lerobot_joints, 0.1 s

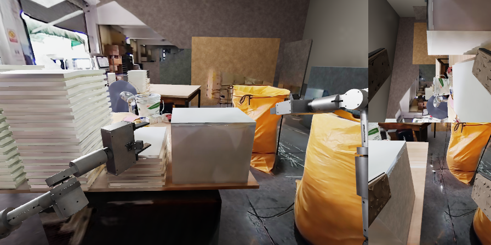R joints 144 -84 -58 -99 14 86 -5, 777 -406 376, 94 5 -35, 6 -100 1, 78. L joints 54 78 -59 -112 16 43 32, 670 147 312, 87 -49 0, -1 0 -100, 78. Torso joints 114. Base. Camera 69 2 565, 95 0 -32, 0 -100 0
{"right_j1.pos": 144.4, "right_j2.pos": -83.9, "right_j3.pos": -58.0, "right_j4.pos": -98.6, "right_j5.pos": 13.8, "right_j6.pos": 85.5, "right_j7.pos": -4.9, "right_grip.pos": 100, "left_j1.pos": 54.2, "left_j2.pos": 78.4, "left_j3.pos": -58.5, "left_j4.pos": -112.3, "left_j5.pos": 15.5, "left_j6.pos": 43.2, "left_j7.pos": 31.9, "left_grip.pos": 100, "t1.pos": 114.0, "forward.pos": 0.0, "left.pos": 0.0, "turn_left.pos": 0.0}

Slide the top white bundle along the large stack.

{"right_j1.pos": 144.4, "right_j2.pos": -83.9, "right_j3.pos": -58.0, "right_j4.pos": -98.6, "right_j5.pos": 13.8, "right_j6.pos": 85.5, "right_j7.pos": -4.9, "right_grip.pos": 100, "left_j1.pos": 54.2, "left_j2.pos": 78.4, "left_j3.pos": -58.5, "left_j4.pos": -112.3, "left_j5.pos": 15.6, "left_j6.pos": 43.2, "left_j7.pos": 31.9, "left_grip.pos": 100, "t1.pos": 114.0, "forward.pos": 10.1, "left.pos": 0.7, "turn_left.pos": 0.0}
